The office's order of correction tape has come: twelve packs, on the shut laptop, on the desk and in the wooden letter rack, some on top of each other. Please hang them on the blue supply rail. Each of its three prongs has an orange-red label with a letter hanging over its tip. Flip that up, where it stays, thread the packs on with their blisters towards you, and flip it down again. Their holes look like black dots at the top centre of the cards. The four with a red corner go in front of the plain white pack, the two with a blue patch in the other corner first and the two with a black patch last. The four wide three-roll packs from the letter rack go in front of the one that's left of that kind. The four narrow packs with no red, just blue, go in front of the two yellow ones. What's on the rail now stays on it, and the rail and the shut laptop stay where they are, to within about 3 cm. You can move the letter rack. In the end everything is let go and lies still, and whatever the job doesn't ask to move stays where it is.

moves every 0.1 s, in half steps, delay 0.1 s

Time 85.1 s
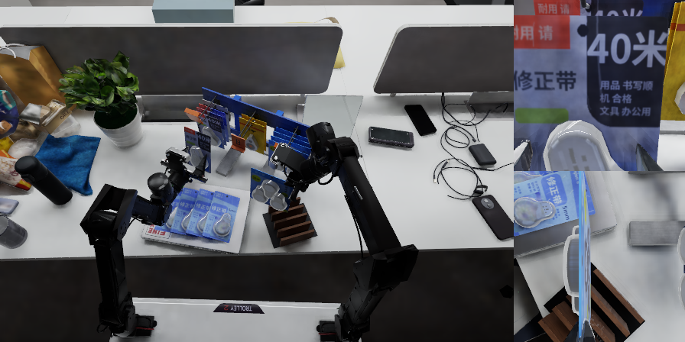C556 R523689368452587515541507591002 L453710412542497591591500458068

R499496507 L498468504511498499490
R499496507 L496468505512498498490
R501496506 L496464505512498498490
R500496504 L497470502511500499490
L498482501506500499490
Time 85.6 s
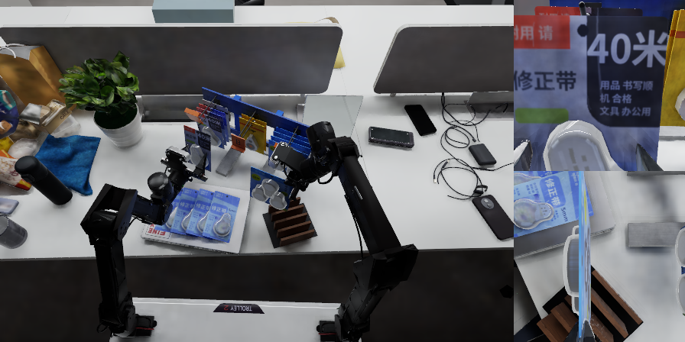C556 R523689368452586516542507591002 L453708412542494591591500458068

L500488500
L500492500
L500496500
hold
hold
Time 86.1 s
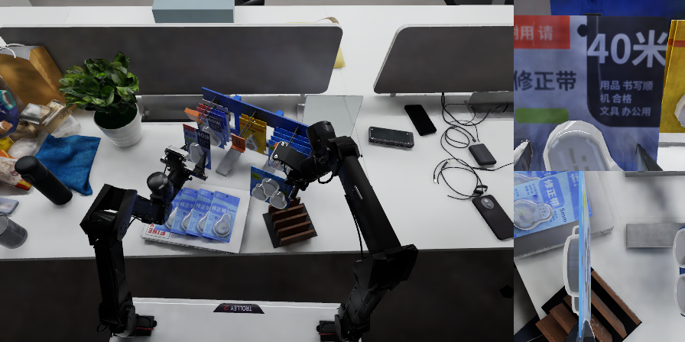C556 R523688369452586516542506591002 L453706412542492591591501458068

hold
L506498506
L510496513
R512500525500502500499 L510502517
R525502548 L509512516
R530504557 L507520517494498501490
R526504545 L504518516
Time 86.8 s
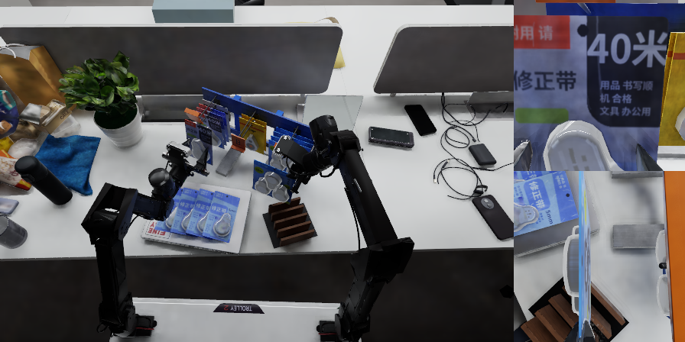C556 R526689375453587518543505590002 L455704415542490590591501458068

R515500531 L502516512
R510500522 L504516516
R507500517 L507518521
R505500513 L508518518
R502502508 L507514517
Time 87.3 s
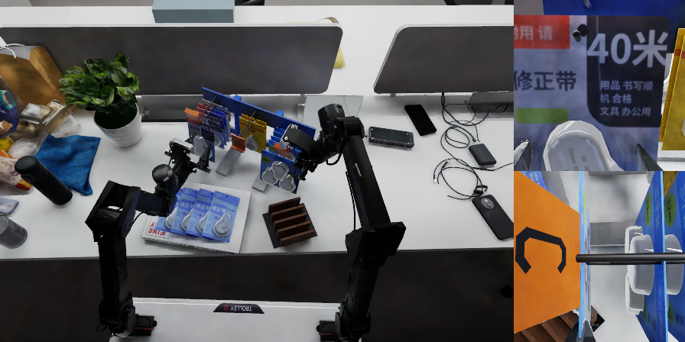C556 R530689384454587518543505590002 L456705419542491590591501458068

R500502504 L507510517
R498502501 L505508518
R498502501 L505506518
R499502503 L505506518
R499502503 L506506515
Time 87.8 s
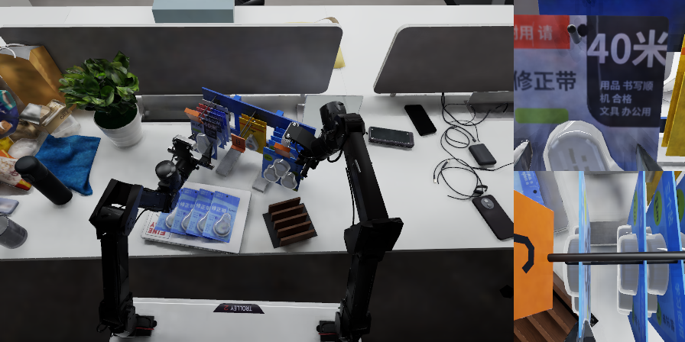C556 R532690387454587517543505590002 L458705423542492590591501458068

L503506510
R497500495 L500506504
R496498493 L499506503
R496498493 L499506503
R494498494 L499506503
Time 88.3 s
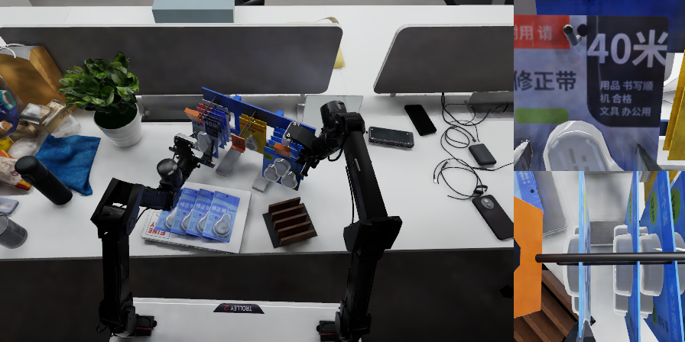C556 R532690388454587517543505590002 L458705424542492590591500458068

R494498494 L499506503
R497498495 L498506501
R498500497 L498506501
L500506500
hold
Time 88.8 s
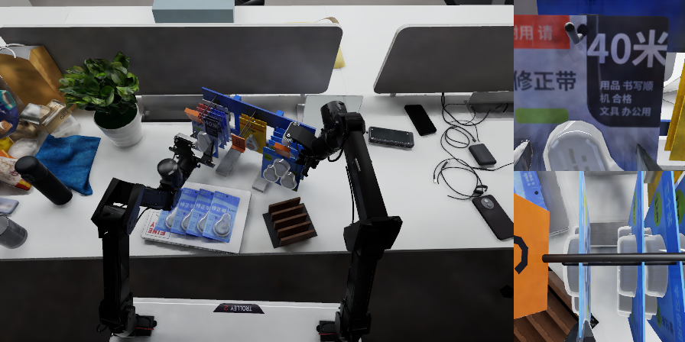C556 R532690387452586516543506590002 L458706424542492591591500458068

hold
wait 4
R505500509
R507502517
R506504515
R506504515
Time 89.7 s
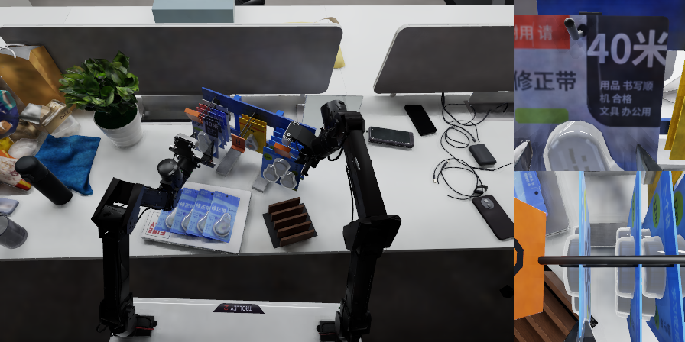C556 R532691388452586516542507590002 L458706424541492591591500458068

R506502515
R506504515
R506504515
R505504513
R504504507
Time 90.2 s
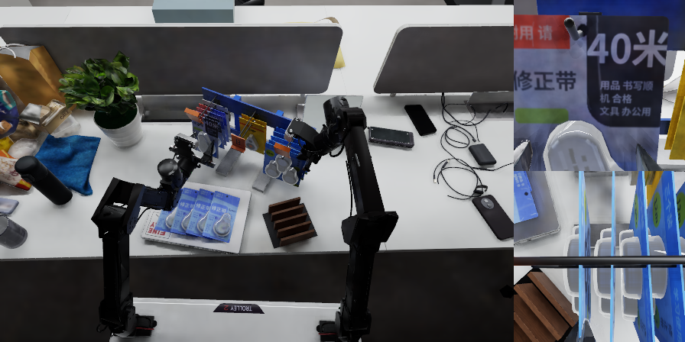C556 R533691392452586517542506590002 L458706424541492591591500458068

R501504502
hold
R500504500
R498504501
R498504501
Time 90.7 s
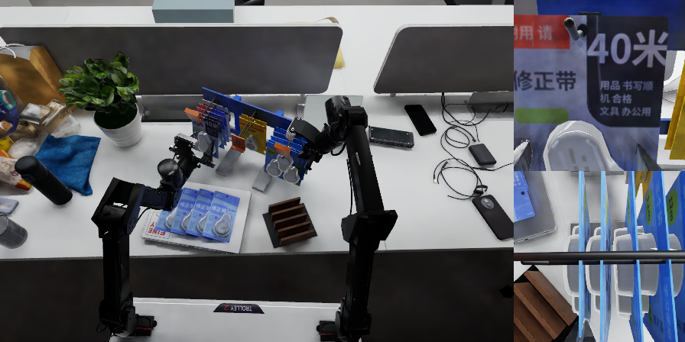C556 R534691393452586517543506590002 L458706424541492591591500458068

hold
hold
hold
hold
R500500500499500498514
R500500500499500498509
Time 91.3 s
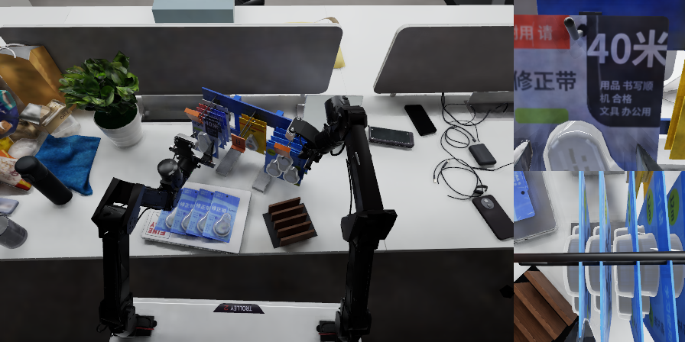C556 R534691393452586516543507590003 L458706424541492591591500458068

R502502499499500498506
R502504499
R502504499
R503502501
R519498494
